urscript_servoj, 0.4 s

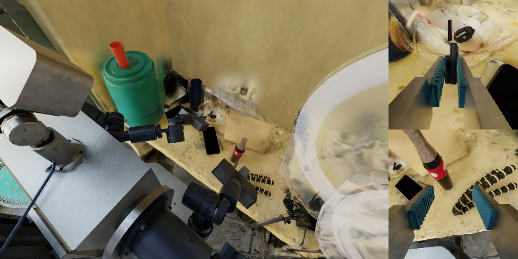R joints 93 -117 45 135 -46 -105 -159, 346 -285 752, 72 4 -69, -13 -97 -20, 46. L joints -112 -116 -55 56 -139 55 -46, 563 49 596, 72 -4 -69, -11 -99 -6, 12. Camera 38 -279 1427, 43 33 -84, 60 -80 0
servoj([1.6188, -2.0436, 0.7921, 2.3500, -0.7984, -1.8395, -2.7682]) # right
rq_move(126) # right
servoj([-1.9581, -2.0295, -0.9637, 0.9752, -2.4346, 0.9629, -0.7953]) # left
rq_move(221) # left

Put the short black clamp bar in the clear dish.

rq_move(130) # right
servoj([-2.0640, -2.0043, -1.0367, 0.8212, -2.3942, 0.7763, -0.9079]) # left
rq_move(236) # left
